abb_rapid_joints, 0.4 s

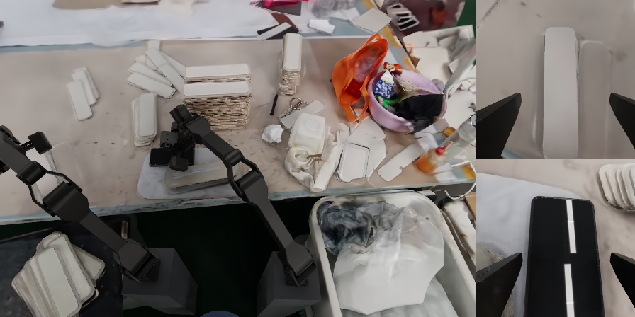R joints 40 148 133 -47 -24 -51, 414 216 38, 6 59 -80, 99 8 14, 86. L joints 57 124 117 -56 9 16, 308 657 145, 38 30 -87, 63 -78 0, 86. Camera -180 -38 947, 54 0 -84, 3 -100 2
T_ROB_R: MoveAbsJ [40.2,148.2,133.3,-46.6,-24.4,-50.8], vmax, fine, tool0;
T_ROB_R: g_MoveTo 86.0;
T_ROB_L: MoveAbsJ [57.1,123.8,117.4,-55.9,9.2,16.1], vmax, fine, tool0;
T_ROB_L: g_MoveTo 86.0;

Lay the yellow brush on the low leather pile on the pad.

T_ROB_R: MoveAbsJ [38.8,134.3,121.6,-54.9,-15.2,-40.9], vmax, fine, tool0;
T_ROB_R: g_MoveTo 50.9;
T_ROB_L: g_MoveTo 85.9;
